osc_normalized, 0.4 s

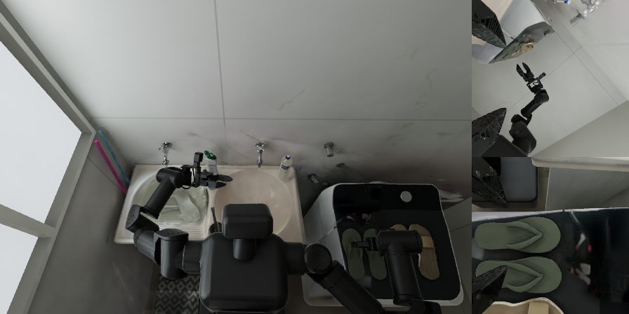R 123 -569 151, 16 -1 -99, -1 -100 1, 94. L 371 48 299, -24 -96 16, -62 28 74, 94. Camera -146 13 1398, 52 2 -86, 2 -100 -1

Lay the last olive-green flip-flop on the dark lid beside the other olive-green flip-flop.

done
